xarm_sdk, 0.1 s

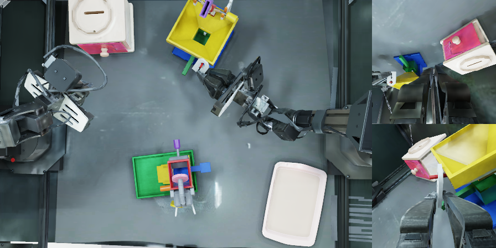R 175 -20 109, 58 81 -8, 70 -54 -46, 4. L 122 245 202, 51 -35 -79, 63 78 6, 0. Camera 6 -4 876, 5 3 -100, 1 -100 -3
right.set_servo_cartesian([175.4, -20.0, 108.8, -99.7, -62.3, -26.8])
right.set_gripper_position(64)
left.set_servo_cartesian([121.6, 245.0, 202.5, 175.4, 37.7, 138.3])
left.set_gripper_position(0)

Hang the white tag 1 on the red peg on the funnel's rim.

right.set_servo_cartesian([175.5, -20.6, 107.8, -100.5, -62.5, -26.2])
right.set_gripper_position(291)
left.set_servo_cartesian([121.7, 245.0, 202.4, 175.4, 37.7, 138.4])
left.set_gripper_position(8)
